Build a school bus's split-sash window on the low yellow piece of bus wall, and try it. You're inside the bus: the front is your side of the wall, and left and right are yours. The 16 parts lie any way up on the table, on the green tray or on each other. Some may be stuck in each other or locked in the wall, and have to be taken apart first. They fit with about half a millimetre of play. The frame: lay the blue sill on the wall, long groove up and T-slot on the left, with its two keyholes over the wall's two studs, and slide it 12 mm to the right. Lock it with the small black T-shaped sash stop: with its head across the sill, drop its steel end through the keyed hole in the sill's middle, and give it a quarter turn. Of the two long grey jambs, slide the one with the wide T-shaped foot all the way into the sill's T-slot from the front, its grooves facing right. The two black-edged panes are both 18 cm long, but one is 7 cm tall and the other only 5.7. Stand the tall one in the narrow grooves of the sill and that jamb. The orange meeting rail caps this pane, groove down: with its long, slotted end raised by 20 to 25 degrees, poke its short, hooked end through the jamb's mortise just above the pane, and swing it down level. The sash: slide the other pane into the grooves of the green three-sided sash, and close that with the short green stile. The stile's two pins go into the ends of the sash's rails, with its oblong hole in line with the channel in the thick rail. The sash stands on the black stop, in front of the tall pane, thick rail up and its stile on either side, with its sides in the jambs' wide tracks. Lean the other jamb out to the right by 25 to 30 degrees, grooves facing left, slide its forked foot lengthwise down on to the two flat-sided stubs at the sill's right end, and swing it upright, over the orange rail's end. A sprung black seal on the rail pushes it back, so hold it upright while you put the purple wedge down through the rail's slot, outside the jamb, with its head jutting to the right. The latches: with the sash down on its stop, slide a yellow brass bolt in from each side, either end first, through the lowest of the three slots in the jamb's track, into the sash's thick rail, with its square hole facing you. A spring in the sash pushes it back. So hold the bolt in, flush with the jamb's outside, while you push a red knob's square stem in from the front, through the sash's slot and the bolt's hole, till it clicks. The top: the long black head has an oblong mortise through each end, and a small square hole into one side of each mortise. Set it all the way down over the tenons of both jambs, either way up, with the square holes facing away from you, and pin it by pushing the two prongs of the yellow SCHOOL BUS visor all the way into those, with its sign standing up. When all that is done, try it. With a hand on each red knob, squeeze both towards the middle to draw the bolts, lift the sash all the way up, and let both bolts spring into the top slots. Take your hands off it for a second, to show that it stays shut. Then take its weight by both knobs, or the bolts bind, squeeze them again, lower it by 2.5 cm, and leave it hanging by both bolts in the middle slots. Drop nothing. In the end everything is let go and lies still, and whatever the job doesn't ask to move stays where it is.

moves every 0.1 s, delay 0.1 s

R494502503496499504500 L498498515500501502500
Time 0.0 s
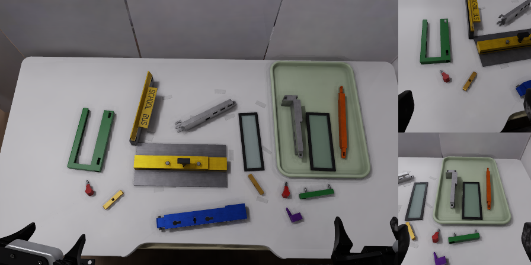C568 R584666271503545589600496499100 L434675267520561577597497477100

R487505506493498507500 L497497530499501505500
R482506508490497510500 L496495542499502507500
R480504508490497512500 L496498547500503509486
R480501508491497513500 L498502548501505510486
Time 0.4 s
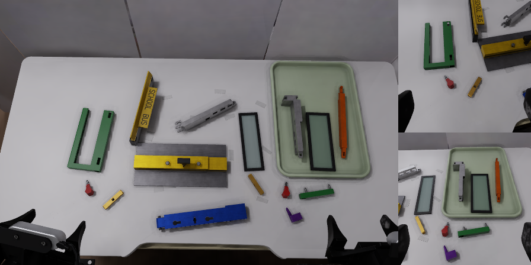C568 R579669272496554584600505502100 L433673277518563575597502476093

R480499508491498513500 L499506548501505511493
R480498508491498513494 L503510547501507511487
R479497508492498513494 L506513545501509511487
R479497507492498513500 L508515544501510512493
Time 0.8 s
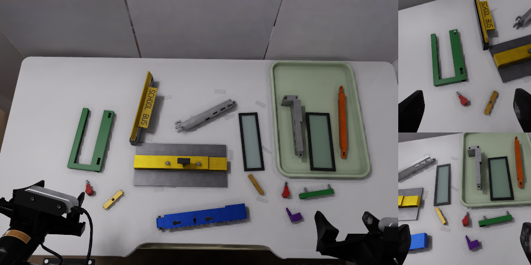C568 R573671274486562577598520502095 L434676291514566574594514469075

R479496508492498514492 L513518541501511510488
R479495508492499514492 L518521539501512509489
R480494509492500514500 L519522536501513510494
R480494510492500513492 L523524531502514509490
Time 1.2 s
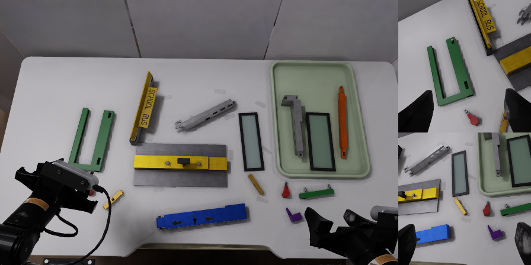C568 R566672275476568570594534500088 L438683304516568572587525458063

R480493510492500514492 L528525526502515507490
R481493510493500513500 L529525522502515506495
R481493510493501514493 L533524517501516504494
R481493511492501514493 L537524513501516502495
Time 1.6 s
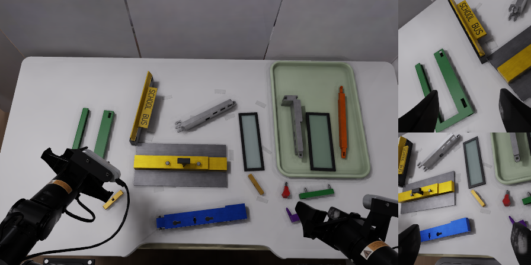C568 R561672277468570563589545495079 L445690311521569570578531446052

R481493511492500514500 L538525509501516501500
R481493510492499513492 L539525504500516500500
R480493508492499513493 L540523499499516498500
R481494508491499512500 L541523496499517498500
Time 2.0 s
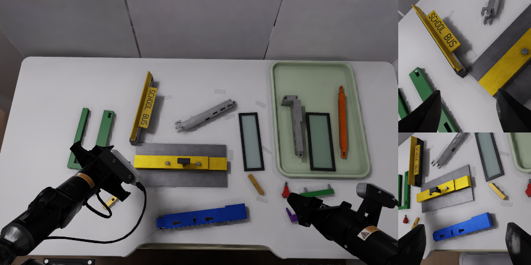C568 R554670280456570557579559487068 L458699313532570564565533432049

R482494509491501512493 L542523491497517497500
R483494511491502512493 L543522486497517496500
R483493511491502513500 L542521484496516495500
R483492513491503513492 L541520481495515494500
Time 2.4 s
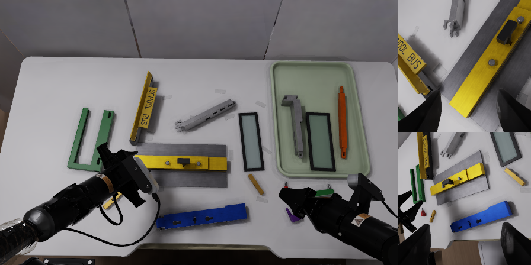C568 R548670281448570549570567478061 L471706310544571555552530420049

R483492513491503513493 L540520477494515494500
R484493514491503513500 L539519475494515494500
R485493515492503512493 L538517472494515494500
R485492516492504512493 L536516470493514494500
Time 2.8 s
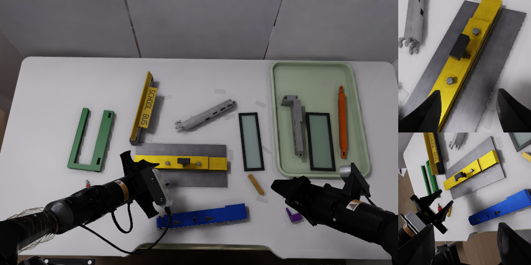C568 R543669284440567543560574468052 L483712303555572542539522411049

R485492516491504512500 L535516468492514494500
R486493517491505512492 L533516466491514494500
R486493517491505512492 L531515464491514494500
R486493517491505512500 L530513463491514494500
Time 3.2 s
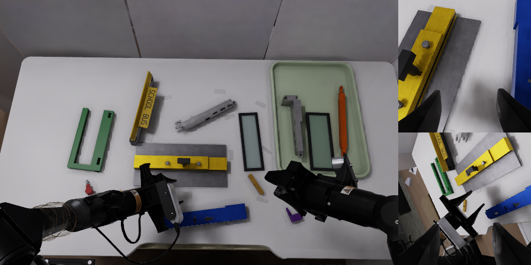C568 R539668289433564539548576456042 L492718293564572527526513404049

R485493520489505514492 L527512464490513495500
R483493523487506516493 L524510465490512495500
R483494526486507517488 L516507475493507496500
R483494527485508517491 L510503485496504497500
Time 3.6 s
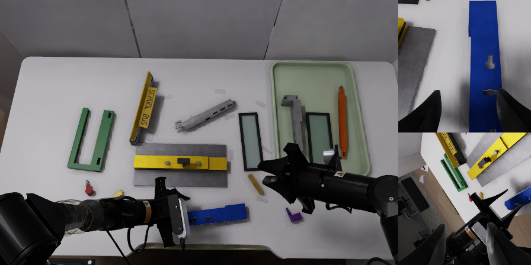C568 R533666294426557534532575442031 L499722282569571512514503401049

R484495529485509517495 L505501493498501498500
R484497530485509516500 L503501496
R489497521491506511500 L503502497
R490498519492506509500 L503501497
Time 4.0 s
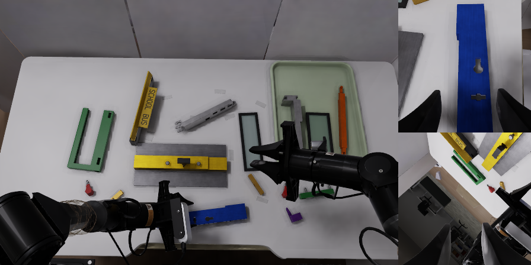C568 R529667303420550533513568428026 L500721282570571511513503401049

R491499519493505508500 L502501497
R490500519492505509500 L502501497
R492499517494504507500 L502501497
R492499514496503505500 L502501497
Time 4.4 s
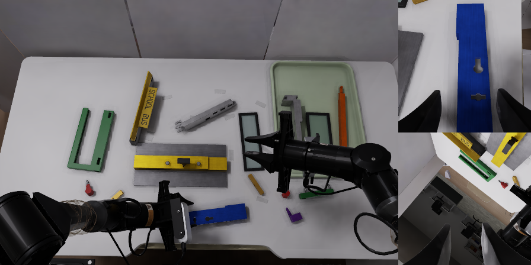C568 R527667308418546533503562422026 L500722282570571511513503401049

R493500512497503504500 L502501497
R493500510497503504500 L502501497
R493501510497502503500 L501501498
R493501510497502503500
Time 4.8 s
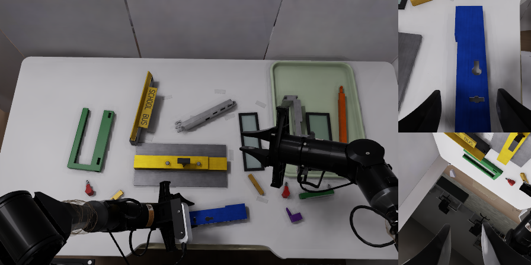C568 R525668310417545534499559419026 L501721281570570510513502401049

R494501509498502503500
R496499507
R497498505
R497498503
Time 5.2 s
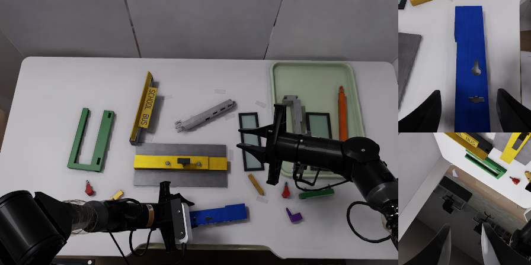C568 R524668312417544535496557418026 L501722281570570510513502401049

R498499503
R498499503
R498499503
R498499503
R498499503
R499499502
